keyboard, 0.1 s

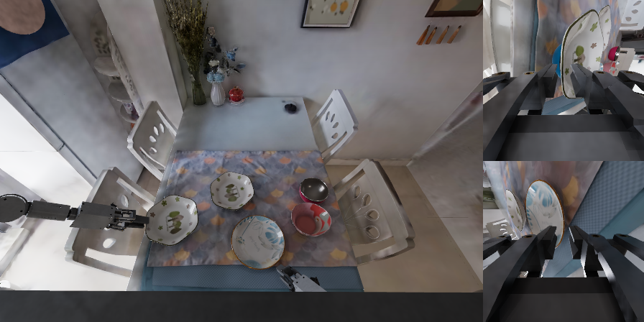R 129 760 163, -34 74 58, 38 67 -64, 20. L -372 729 327, 67 71 19, 70 -70 17, 21. Base. Camera 850, -1 76 65, 100 1 0

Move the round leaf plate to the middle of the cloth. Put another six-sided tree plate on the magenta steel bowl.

L> a4 r10 s2
